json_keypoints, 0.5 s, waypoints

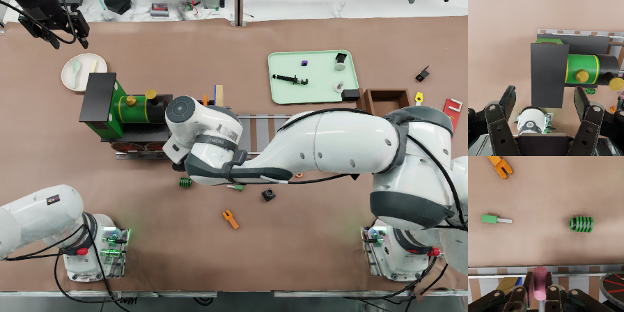R 240 135 158, 6 -3 -100, 1 100 -3, 16. L 445 457 456, -1 1 -100, 3 -100 -1, 70. Camera -92 21 1039, 35 1 -94, 0 -100 -1
{"right": {"points": [233.3, 138.5, 278.1, 240.0, 117.4, 158.8, 240.4, 153.1, 157.8]}, "left": {"points": [445.3, 455.9, 576.5, 446.1, 412.1, 456.1, 443.1, 501.9, 456.9]}}

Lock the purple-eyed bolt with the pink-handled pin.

{"right": {"points": [254.2, 137.2, 275.6, 265.9, 123.2, 156.6, 266.5, 143.2, 156.0]}, "left": {"points": [445.5, 456.0, 576.5, 446.4, 412.3, 456.1, 443.4, 501.9, 456.9]}}
